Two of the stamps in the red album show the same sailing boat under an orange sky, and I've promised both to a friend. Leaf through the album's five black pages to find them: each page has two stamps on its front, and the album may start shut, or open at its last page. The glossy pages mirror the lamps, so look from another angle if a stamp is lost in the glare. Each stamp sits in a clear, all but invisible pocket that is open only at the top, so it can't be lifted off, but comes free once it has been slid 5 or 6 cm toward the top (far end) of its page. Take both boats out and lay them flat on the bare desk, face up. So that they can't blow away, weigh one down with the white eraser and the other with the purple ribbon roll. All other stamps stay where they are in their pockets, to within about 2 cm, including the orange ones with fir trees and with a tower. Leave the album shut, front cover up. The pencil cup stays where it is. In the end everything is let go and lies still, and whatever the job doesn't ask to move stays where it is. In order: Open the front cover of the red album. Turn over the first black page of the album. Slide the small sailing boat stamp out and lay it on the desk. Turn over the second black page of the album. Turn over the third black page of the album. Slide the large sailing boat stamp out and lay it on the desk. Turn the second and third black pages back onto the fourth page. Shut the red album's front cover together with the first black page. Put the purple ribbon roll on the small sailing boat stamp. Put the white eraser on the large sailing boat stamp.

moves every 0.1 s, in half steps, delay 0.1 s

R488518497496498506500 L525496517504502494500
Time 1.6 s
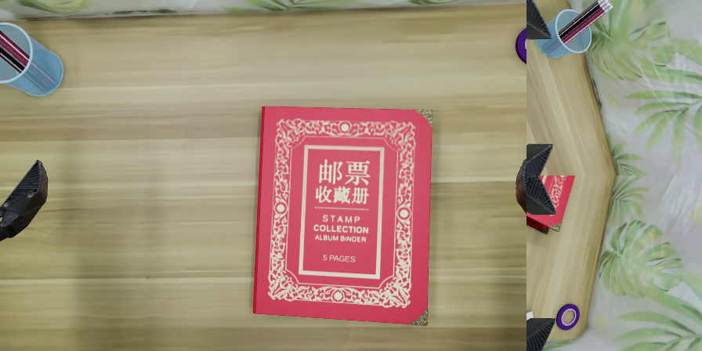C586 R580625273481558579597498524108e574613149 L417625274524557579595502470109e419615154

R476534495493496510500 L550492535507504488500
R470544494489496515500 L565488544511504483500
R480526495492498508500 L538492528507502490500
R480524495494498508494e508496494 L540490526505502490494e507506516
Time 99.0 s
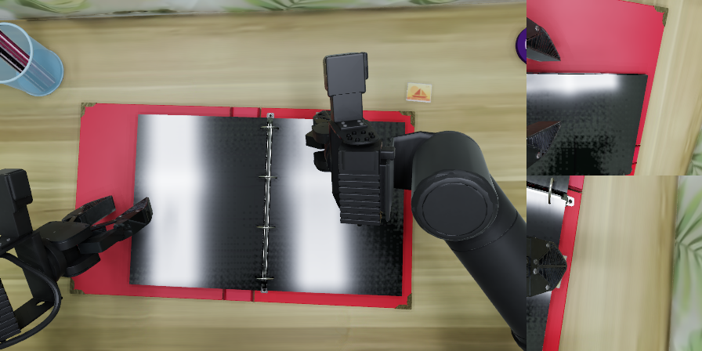C586 R518673288494590543600502509000e576612204 L440667254535583542593463495071e394602155

hold
R500500500
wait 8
R500494500500502496500
R500490500502504494500
R496490508502510496533
R497490516502516500533
R499498520500518502540
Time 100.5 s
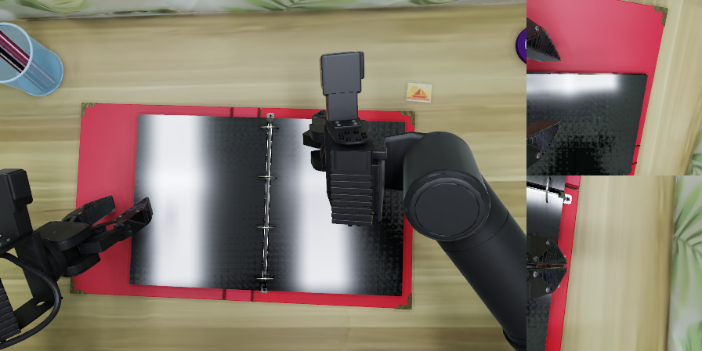C586 R518671288499590543600499503022e574613204 L440667254535583542593463495071e394602155

R503504522500518500532
R503504516500512500522
R498504508502504500511
R500508504
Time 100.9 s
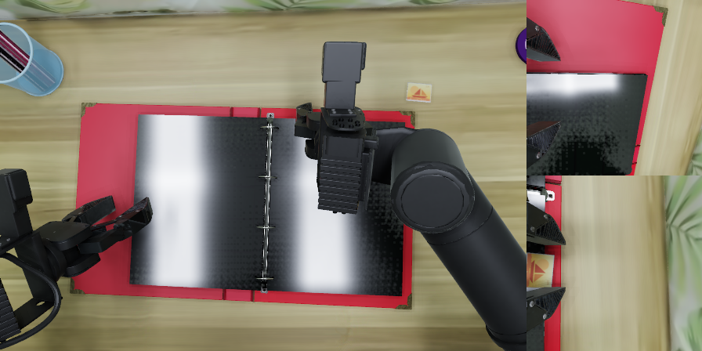C586 R518673291503590544600499495054e572613205 L440667254535583542593463495071e394602155

R498512500e510494507
R500508500e512494507
R502504502
R498504500
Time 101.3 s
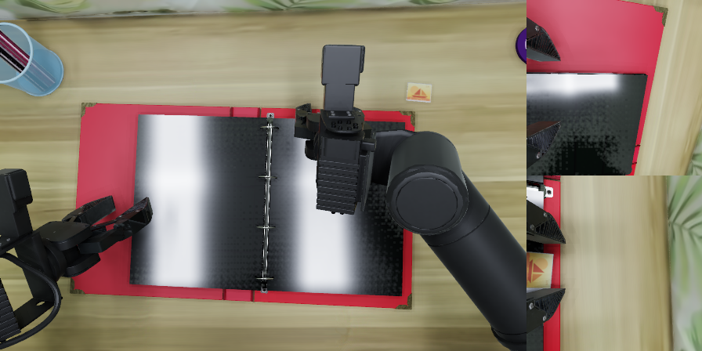C586 R518675291503590543600499495054e572613205 L440667254535583542593463495071e394602155

R500502498500500500489
R502500496500500500489
R502498498500500500485
R500496498500500500490
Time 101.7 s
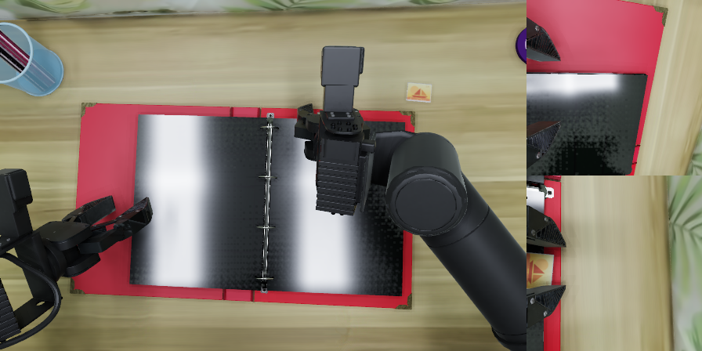C586 R518675290503590543600499495041e573613205 L440667254535583542593463495071e394602155

R500496500500500500494
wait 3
R500498500500500500507
hold
hold
R500494504
R500490508
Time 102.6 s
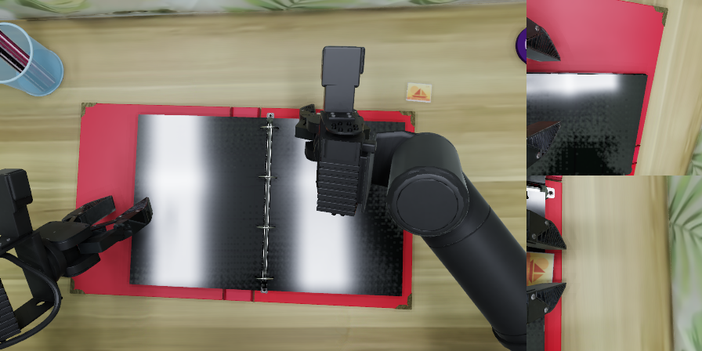C586 R518674290503590543600499495040e573612206 L440667254535583542593463495071e394602155

R510486535
R520486559
R534488568
R538492558
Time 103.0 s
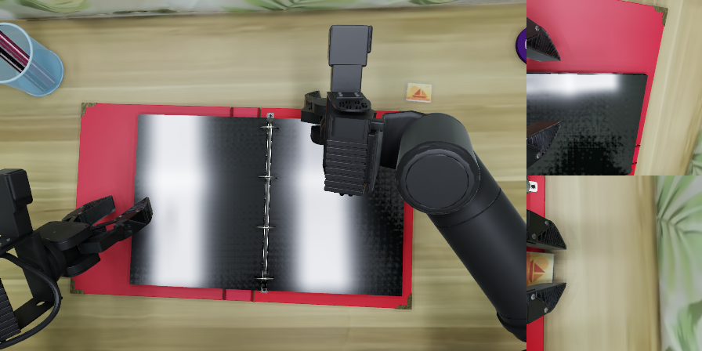C586 R522672300502590543600500496040e573610211 L440667254535583542593463495071e394602155

R530498536
R530500526
R527504522
R532504524
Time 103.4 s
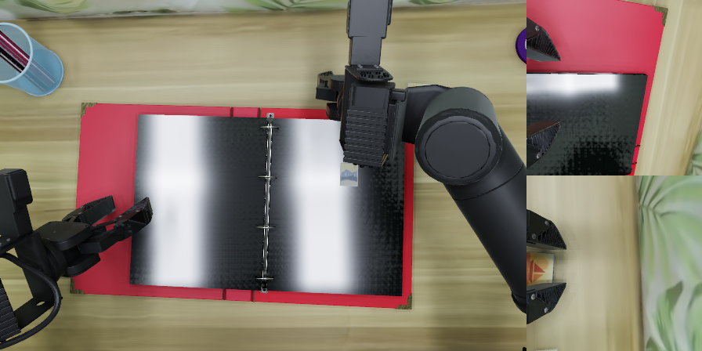C586 R527673304502590543600500496040e574608214 L440667254535583542593463495071e394602155

R525502519
R521502515
R515500511
R510504505
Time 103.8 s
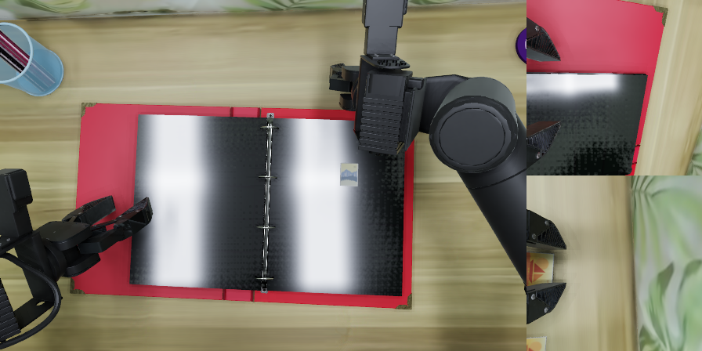C586 R531673307502590543600500495040e576606215 L440667254535583542593463495071e394602155

R508508504
R510512501
R506510500
R504510500
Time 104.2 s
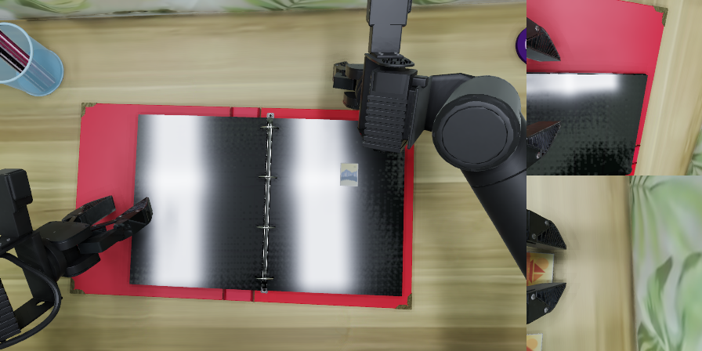C586 R532674308502590543600500495040e576606215 L440667254535583542593463495071e394602155

R502512500
R502510498
R500506498
R500504498
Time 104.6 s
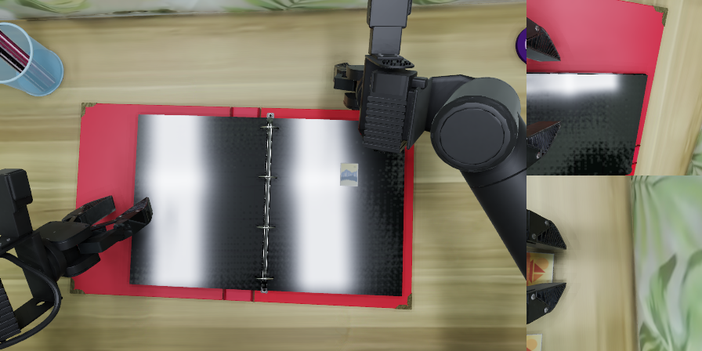C586 R532676307502590543600499495040e576606215 L440667254535583542593463495071e394602155

hold
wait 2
R500504500500500500514
R500504502500500500505
R500504502500500500511
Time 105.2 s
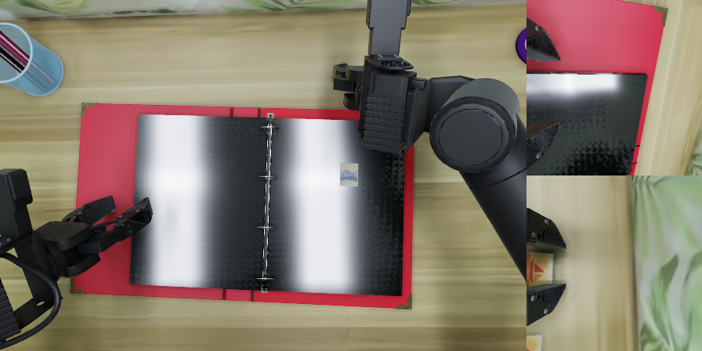C586 R532677307503590543600499495048e576606215 L440667254535583542593463495071e394602155

R500502502500500500506
R498484502500500500505
R498468502
R499458480502500504500
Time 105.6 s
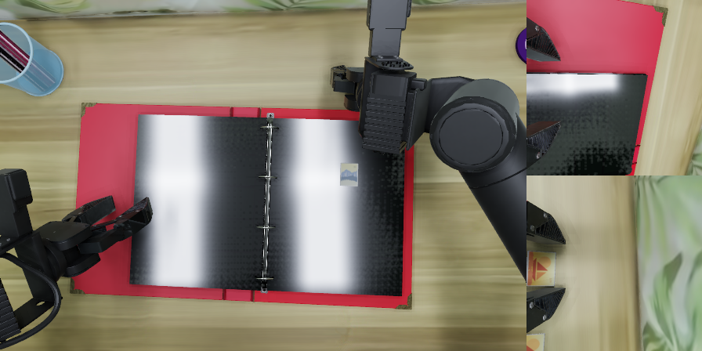C586 R532675307503590542600499495053e578606214 L440667254535583542593463495071e394602155

R501460454
R504472436500500504500
R502482432501500512505
R510486429501502516505
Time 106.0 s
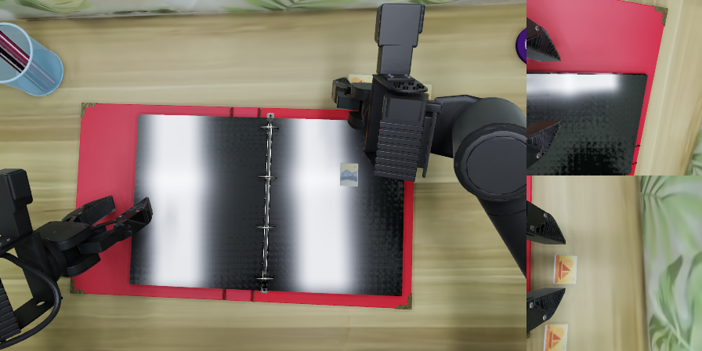C586 R532668297498590544600504495054e583608206 L440667254535583542593463495071e394602155

R512492427499500516500
R510492427499500516505
R512490427501500518500e537502416
R512490427501500516500e533498414
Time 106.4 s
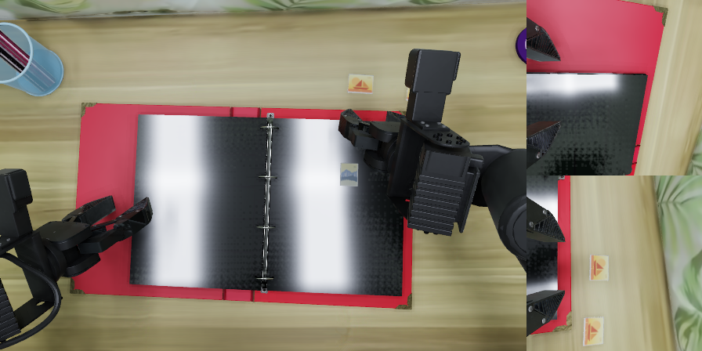C586 R534665281486588544598518496060e593608190 L440667254535583542593463495071e394602155

R514492425499500516500
R512492425499500518500
R514494425501502516500
R513500423501502514506
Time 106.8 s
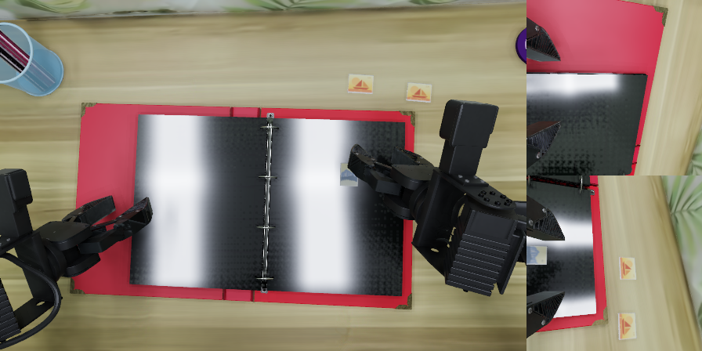C586 R535663267475586545595530495061e600604173 L440667254535583542593463495071e394602155

R511504421499500516506
R514506427499500514505
R513506453498500508500
R508504461498500506500
